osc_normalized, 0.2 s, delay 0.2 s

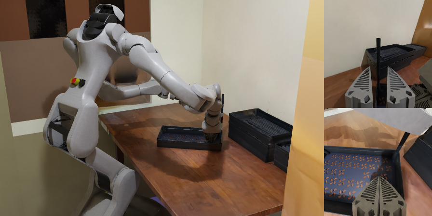R 461 -297 19, 39 28 -88, 57 -82 0, 0. L 573 -287 153, 51 -77 -38, -84 -55 0, 59. Base. Camera -1151 -1239 888, 74 58 -34, 62 -78 0

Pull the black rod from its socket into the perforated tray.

[0.000, 0.000, 0.000, 0.000, 0.000, 0.000, 1.00, 0.027, -0.006, 0.013, 0.028, -0.005, 0.001, 0.69, 0.000, 0.000, 0.000]
